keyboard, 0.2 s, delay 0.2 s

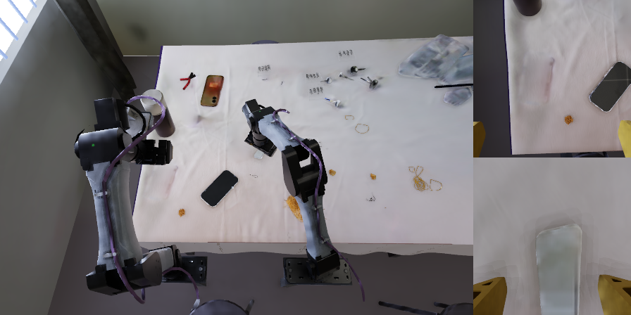R 86 926 532, 10 98 15, 81 1 -58, 63. L -252 638 356, 2 89 45, 100 0 -4, 92. Camera 950, -1 89 47, 100 1 0

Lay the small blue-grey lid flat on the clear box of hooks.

R> r1 w1 x1
